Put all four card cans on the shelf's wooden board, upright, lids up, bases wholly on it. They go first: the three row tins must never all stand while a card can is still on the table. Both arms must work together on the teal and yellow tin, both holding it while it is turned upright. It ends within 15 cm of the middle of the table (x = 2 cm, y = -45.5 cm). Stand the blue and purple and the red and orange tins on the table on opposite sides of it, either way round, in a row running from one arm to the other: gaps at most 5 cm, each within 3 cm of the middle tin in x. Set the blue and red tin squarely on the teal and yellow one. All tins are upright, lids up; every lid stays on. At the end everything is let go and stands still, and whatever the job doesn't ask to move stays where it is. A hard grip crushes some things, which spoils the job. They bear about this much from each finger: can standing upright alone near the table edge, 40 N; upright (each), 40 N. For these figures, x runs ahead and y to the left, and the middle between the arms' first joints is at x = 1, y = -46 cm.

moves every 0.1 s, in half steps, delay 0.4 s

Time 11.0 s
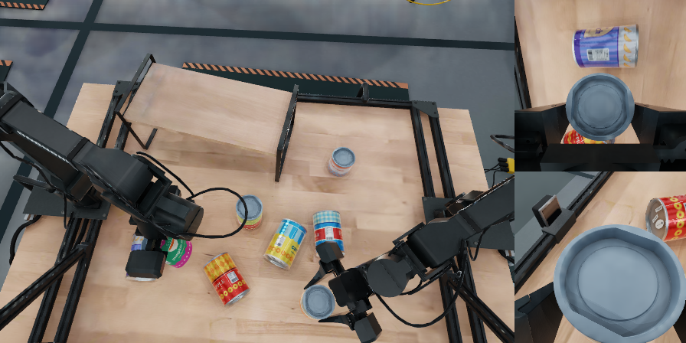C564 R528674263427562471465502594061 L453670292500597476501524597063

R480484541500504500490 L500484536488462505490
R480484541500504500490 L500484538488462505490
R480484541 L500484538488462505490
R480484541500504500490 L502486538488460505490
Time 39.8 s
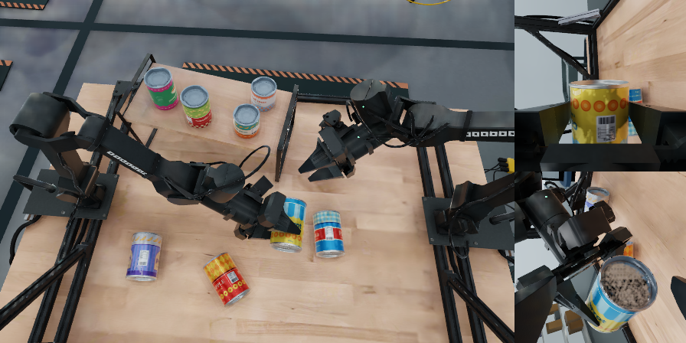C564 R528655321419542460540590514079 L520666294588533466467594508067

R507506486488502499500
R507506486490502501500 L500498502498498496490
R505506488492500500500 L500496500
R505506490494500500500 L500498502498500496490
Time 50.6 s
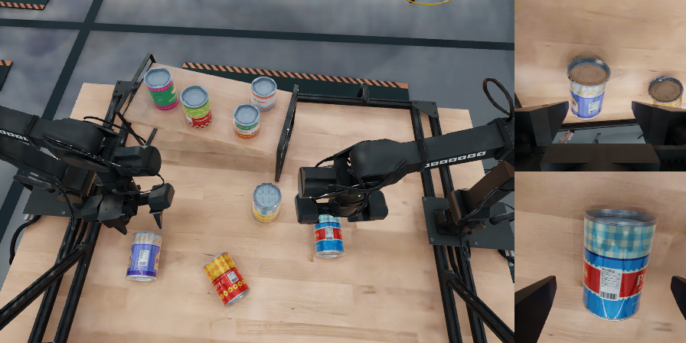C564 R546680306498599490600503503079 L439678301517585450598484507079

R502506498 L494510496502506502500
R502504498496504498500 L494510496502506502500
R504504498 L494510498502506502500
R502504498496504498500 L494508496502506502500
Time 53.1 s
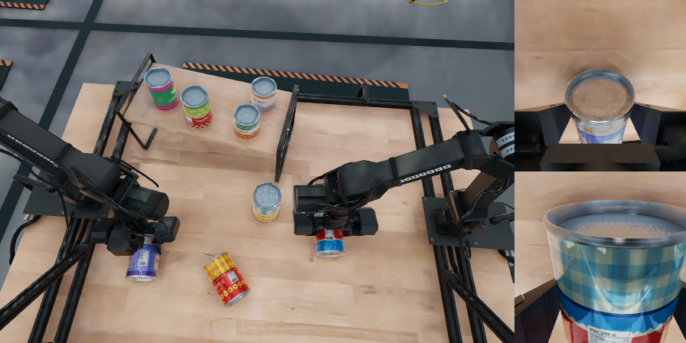C564 R548698302501599484600499499067 L438695292509588453599488497067

R488444509517492509490 L515452511515506489490
R483452515527488514490 L525464519527512482490
R483468513525488515490 L523478517525512483490
R489480511517492509490 L513486509513508489490
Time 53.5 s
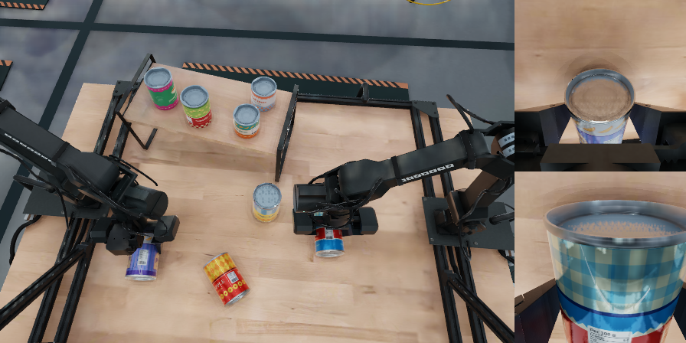C564 R547693303500599486600500499067 L438691292509588453599488496067

R490488509510496505490 L506492504510504493490
R492488504508496506490 L506494504508504496490
R494490504506496504490 L506494504506502496490
R494490502506496504490 L506494504506502496490
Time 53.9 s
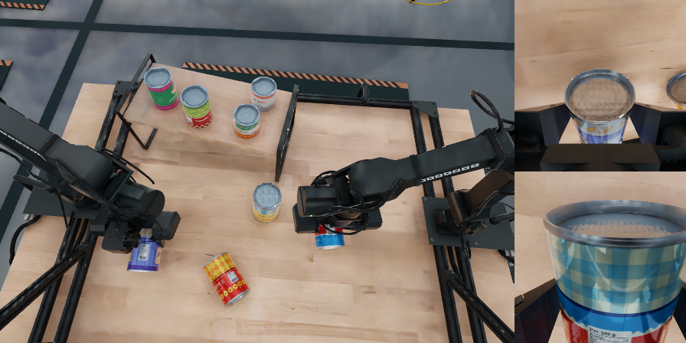C564 R544686305492600501599508507067 L442686295516593466597479486067

R492490504506496504490 L506494502506504496490
R494492504506498504490 L504494502506504496490
R496494502 L504496502
hold
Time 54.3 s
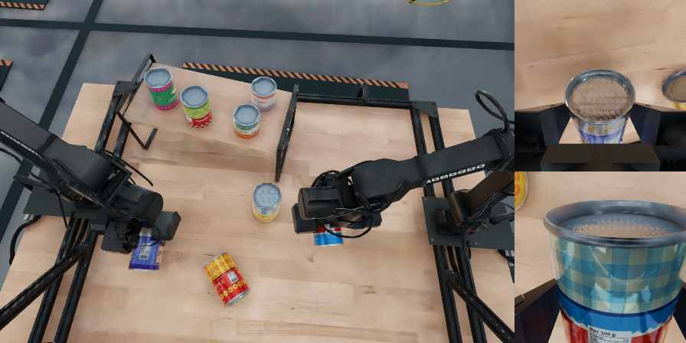C564 R543684306490599506599510510067 L443685296518594470596477484067

hold
hold
hold
R494486504508494506490 L510488505508504494490
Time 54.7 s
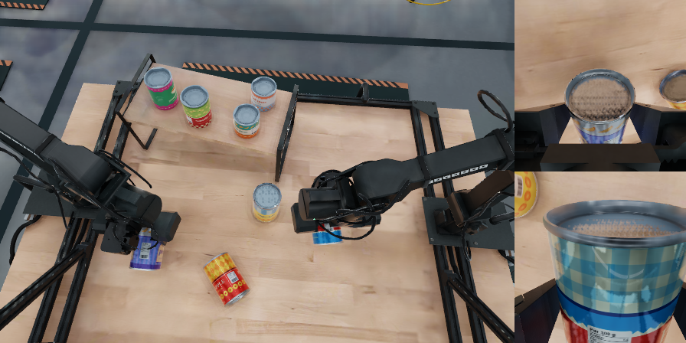C564 R542683307488599508599511511067 L443685296519594472595476482067

R488470509519490511490 L519480513515508487490
R479462513527488516490 L535480524525514481490
R475462515529486518490 L544486530529516478490
R471462518531484518490 L550490533531516478490
R471460518531484518490 L554492535531514478490
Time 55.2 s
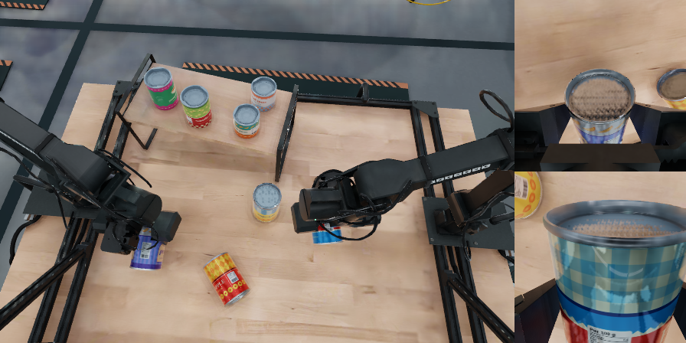C564 R540680308483597515598514517067 L446682298523595478593472476067

R469462520533486518490 L556492537533514478490
R467462520533486518490 L556492537533514478490
R467464518533486518490 L554492537533512480490
R467462518533484518490 L554490535533512480490
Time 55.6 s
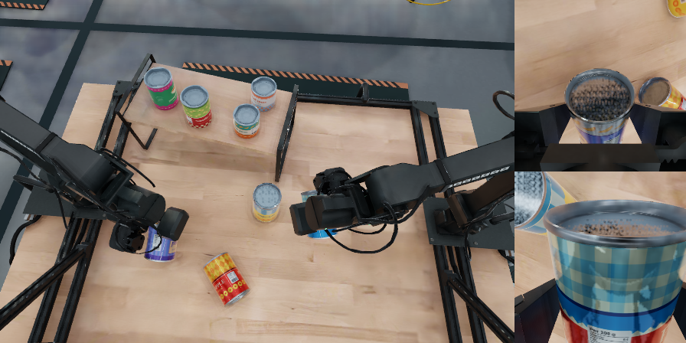C564 R534672311468589532593522531067 L456680304535593494584465459067

R467464518533486516490 L552490535535512480490
R467466516533486516490 L550490533535512482490
R465470516535488516490 L548494531535510484490
R465476516535488514490 L546494531535510484490
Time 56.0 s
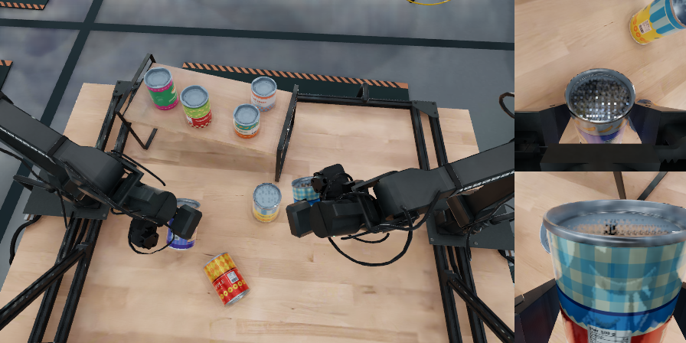C564 R527664315453575547585524546067 L467679310549587510574465443067

R463480516535488514490 L544494530535510484490
R463488518535490514490 L542496528537508486490
R461494518537490514490 L540498526537508486490
R461500518537492514490 L537500524537506488490
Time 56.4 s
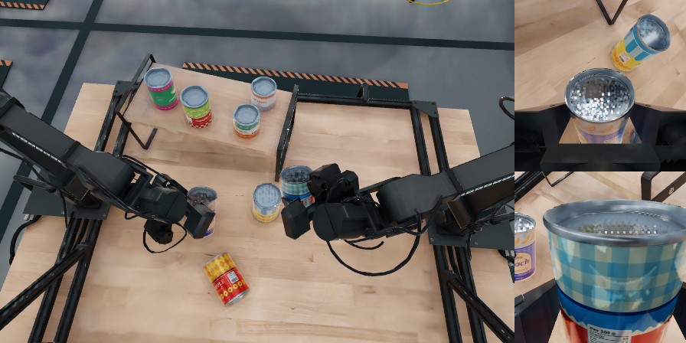C564 R520659318442559557579521558067 L475678316559578523566470431067

R463508516537492512490 L533504520539506490490
R467512514535492512490 L529508516537504490490
R480510509522494507490 L517506511524502493490
R488514507514496503490 L510512505516502495490
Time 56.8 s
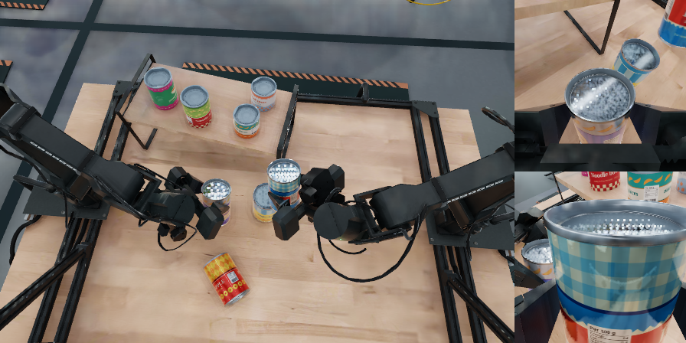C564 R512657322432537564572513569067 L483678321568564537559484421067

R492518504512498503490 L508518504514502497490
R490522505512498503490 L506520504514502497490
R492514500510496503490 L504514506510500497490
R498512502 L502512502
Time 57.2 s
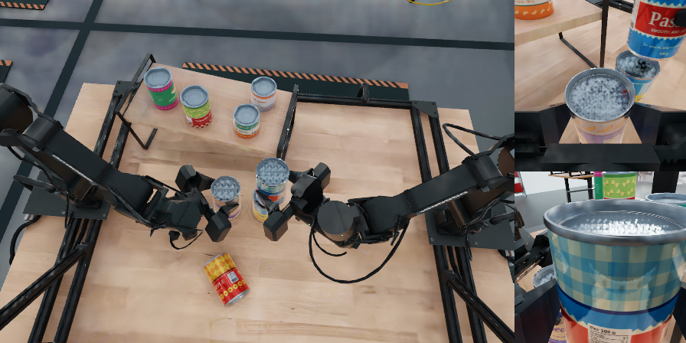C564 R508659324428522566568505573067 L487680323572552546556495417067

R500512500 L500510500
R500512500 L500510500
R500512500 L500510502
R500512500 L500510502
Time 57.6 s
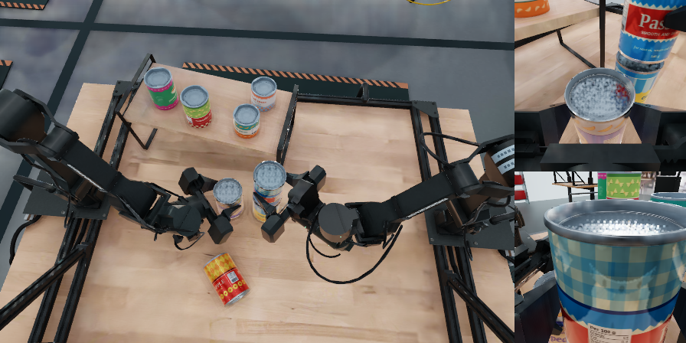C564 R506662325426515565566501575067 L489683323573548548555501416067

R500510500 L500508500
R500504500 L500506502
hold
hold
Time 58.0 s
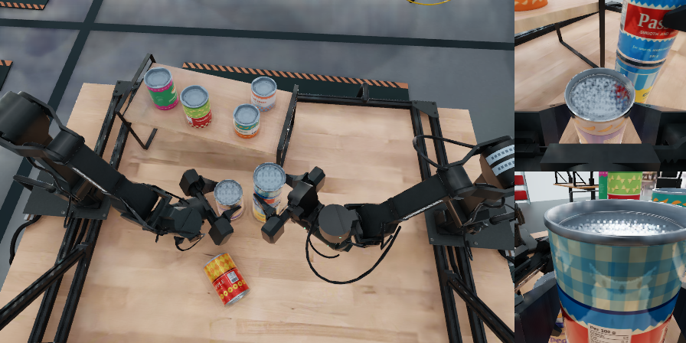C564 R506664325426515565566501575067 L489685323573547548555501416067

hold
hold
hold
R500504500500500498514 L498502500500500500514
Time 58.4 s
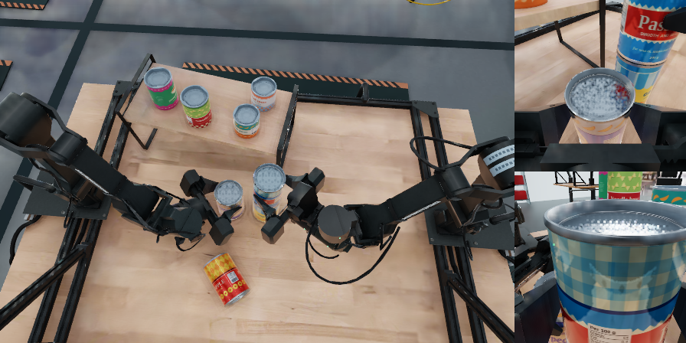C564 R506664325426515565566501575067 L489685323574547549555500416067

R500502500500500500514 L498500500500500500514
R500500500500500500510 L500502500500500502511
L502498500
hold
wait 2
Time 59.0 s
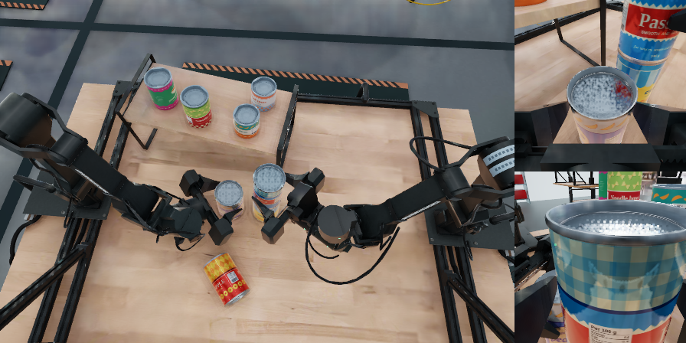C564 R506664325426515565566501575079 L488686323573548549555501416079

R512484491 L487484491
R521470483 L475468483
R529444476 L469440480
R533422476 L467420480
R520424467492500494500 L471438488
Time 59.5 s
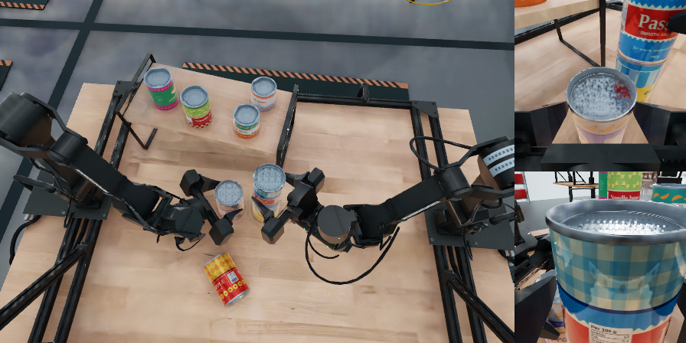C564 R507662323426516565566501575079 L487683322573548548555501416079

R506442458485496489500 L474470494
R489458453477494485500 L476484499
R477466449473492484500 L474486500
R469478448467492482500 L472488502
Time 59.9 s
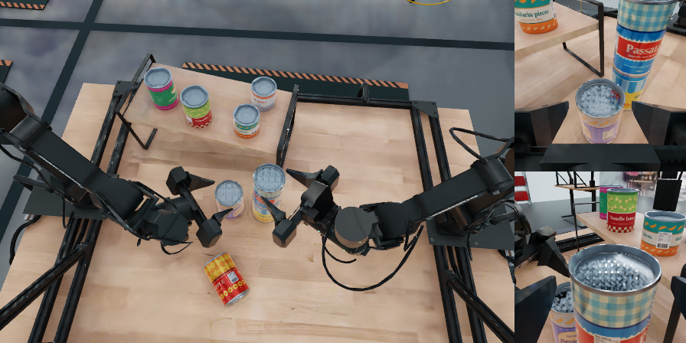C564 R512649317426519564566502575079 L481672319573548549555501416079

R465494446465490482500 L472488502
R463508452465492482500 L472488502
R461514454467494480500 L472488502
R466526460467494480500 L472490502
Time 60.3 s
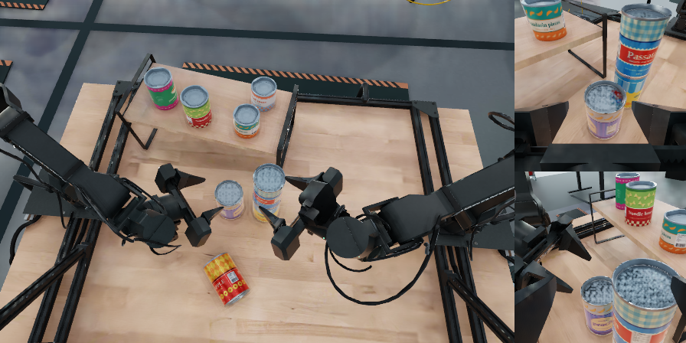C564 R507643308426537556563509577079 L477669319573547549555501416079

R470532464465496480500 L472490502
R472538470465496480500 L472490502
R472540470467496480500 L470492504
R474544473467498480500 L472490504
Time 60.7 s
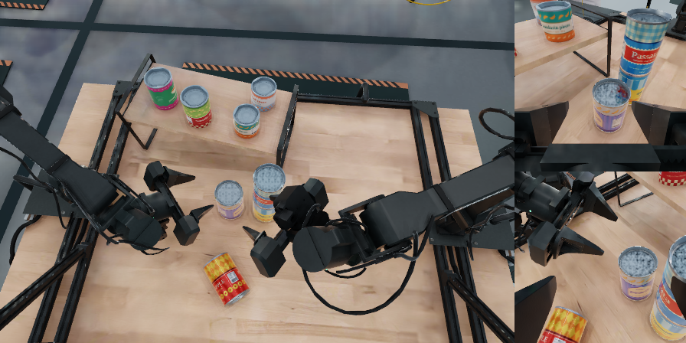C564 R500646299431559542562519576079 L472666319573547549555501416079

R476546473465498480500 L472490504
R481550475465498478500 L472490504
R481548475467498478500 L470490506
R483548479467498480500 L472490504
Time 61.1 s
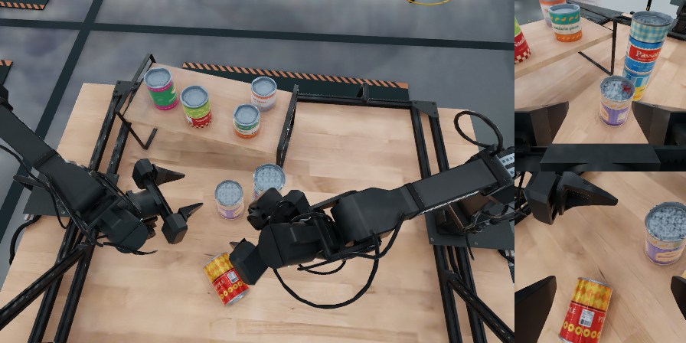C564 R495654293440576524564528572079 L466664319573547549555501416079

R485548481465498480500 L472490504
R487550485465498480500 L472490506
R487548487467498480500 L472490508
R493530490479498487500 L484494505
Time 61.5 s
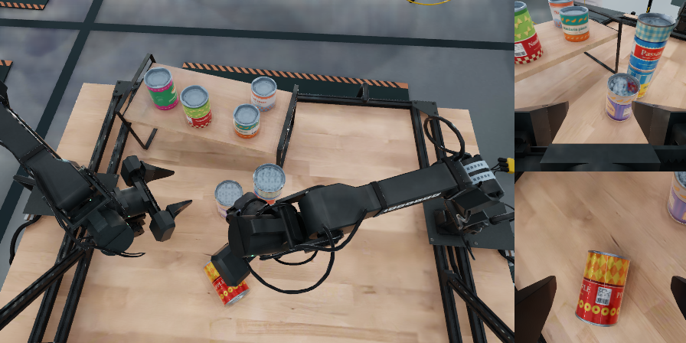C564 R491666287453588501569536563079 L460662320573547549555501417079

R496526496481498489500 L486496503
R494526498479498491500 L484496503
R494530498477498489500 L484494503500502502500
R498520500488498493500 L490496505
